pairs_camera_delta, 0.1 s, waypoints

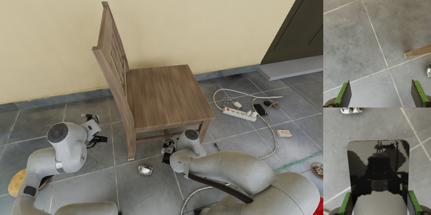R 88 351 1037, -18 63 75, 26 -70 66, 78. L -356 175 859, -2 26 97, 100 7 0, 88. Camera 1146, 2 -66 -75

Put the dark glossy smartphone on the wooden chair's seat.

R: position x=+15 y=-25 z=-51 rotation rx=+0.5 ry=+2.1 rz=-0.1 grip=-40 | L: position x=+28 y=+17 z=-10 rotation rx=-1.9 ry=+2.1 rz=+9.1
